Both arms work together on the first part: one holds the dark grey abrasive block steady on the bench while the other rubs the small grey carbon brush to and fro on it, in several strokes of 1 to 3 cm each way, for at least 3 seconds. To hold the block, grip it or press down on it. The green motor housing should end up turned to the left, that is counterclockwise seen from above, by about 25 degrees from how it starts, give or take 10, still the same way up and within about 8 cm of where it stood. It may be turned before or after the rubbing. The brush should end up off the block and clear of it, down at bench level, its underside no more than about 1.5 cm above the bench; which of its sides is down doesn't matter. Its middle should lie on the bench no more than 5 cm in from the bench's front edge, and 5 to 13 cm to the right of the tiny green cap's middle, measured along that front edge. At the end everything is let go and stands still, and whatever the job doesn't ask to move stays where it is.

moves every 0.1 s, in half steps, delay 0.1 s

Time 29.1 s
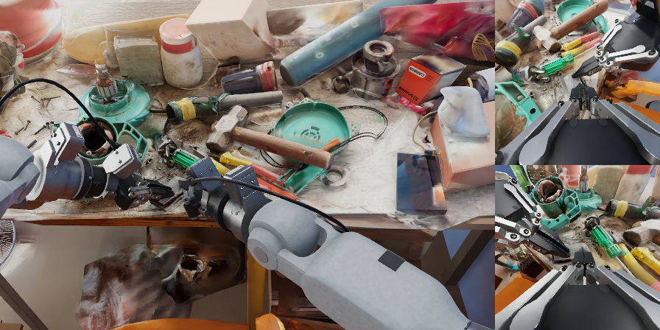C550 R468677387444548567577500564000e579630276 L463675380566567533547496412005e418579278

R500506498 L477504519
R500506498 L479504515
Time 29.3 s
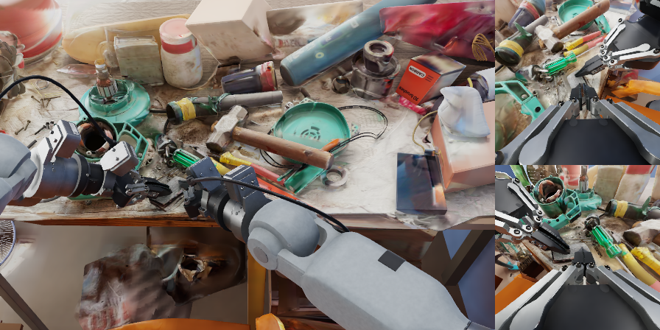C550 R468677387444548567577500564000e579630276 L461675381566567533547496412005e419580279

R502506498 L490504503
R502506498 L500504494
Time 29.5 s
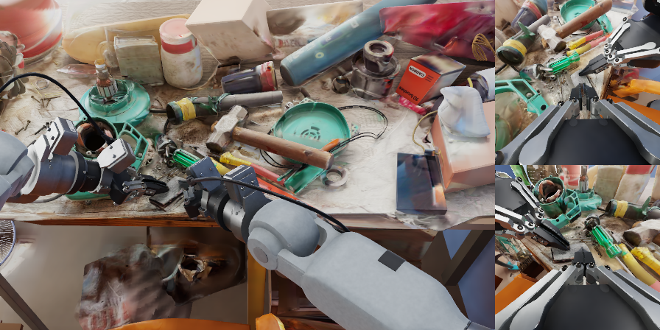C550 R468677387444548567577500564000e579630276 L460675382566567533548497412005e419581279

R500506498 L509504486
R500506498 L515504481
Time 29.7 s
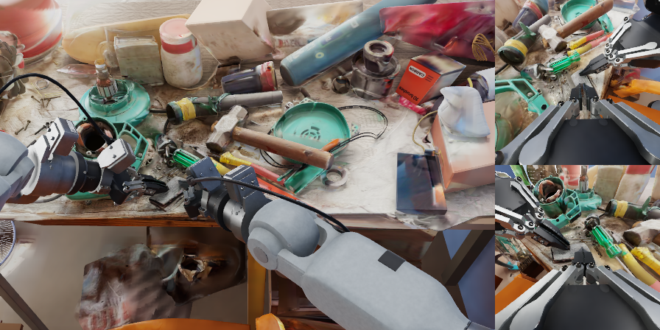C550 R468677387444548567577500564000e579630276 L461675382566567534548497413005e418579278

R502506498 L515504479
R502506498 L513504481
